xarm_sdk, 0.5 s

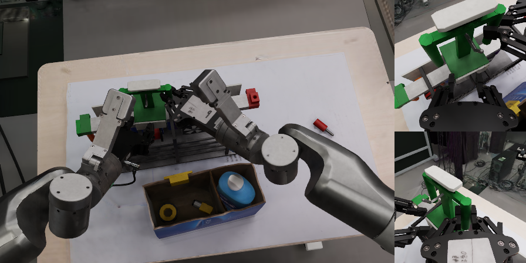R 534 -9 297, 69 67 -25, 69 -72 -1, 14. L 489 61 264, 70 -37 -61, -47 -89 0, 32. Camera 175 -16 1030, 35 -5 -93, -13 -99 0
right.set_servo_cartesian([533.8, -8.7, 296.7, -176.7, -75.3, 40.7])
right.set_gripper_position(170)
left.set_servo_cartesian([488.6, 60.7, 264.0, -179.9, -52.3, -27.8])
left.set_gripper_position(388)

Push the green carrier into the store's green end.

right.set_servo_cartesian([562.9, -21.4, 297.5, -177.9, -75.5, 65.6])
right.set_gripper_position(0)
left.set_servo_cartesian([493.8, 69.0, 315.6, -180.0, -65.0, -17.9])
left.set_gripper_position(389)
